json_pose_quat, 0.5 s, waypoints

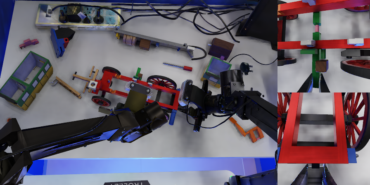R 280 -185 43, 22 67 -71, 95 -30 0, 22. L 255 -8 65, 53 4 -85, -29 -93 -23, 11. Camera -4 10 856, 38 -7 -92, -4 -100 6
{"right": {"position": [0.280, -0.185, 0.043], "rotation": [0.226, -0.745, -0.546, -0.310], "gripper": 0.022}, "left": {"position": [0.255, -0.008, 0.065], "rotation": [0.072, -0.944, 0.176, -0.269], "gripper": 0.011}}

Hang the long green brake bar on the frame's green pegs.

{"right": {"position": [0.280, -0.186, 0.043], "rotation": [0.225, -0.745, -0.546, -0.311], "gripper": 0.000}, "left": {"position": [0.251, -0.021, 0.065], "rotation": [0.070, -0.944, 0.175, -0.269], "gripper": 0.000}}
